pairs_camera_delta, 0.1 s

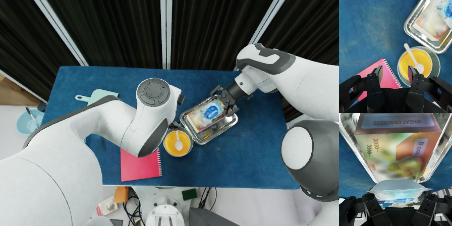R 199 -15 821, -63 59 50, 49 80 -34, 67. L -20 40 691, 4 26 97, 92 37 -14, 46. Camera 832, 3 -38 -92

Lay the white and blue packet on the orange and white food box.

R: position x=+8 y=-3 z=+18 rotation rx=+1.3 ry=-0.2 rz=-1.5 grip=-17 | L: position x=+22 y=+11 z=+5 rotation rx=+3.3 ry=-4.9 rz=-12.5 grip=-8
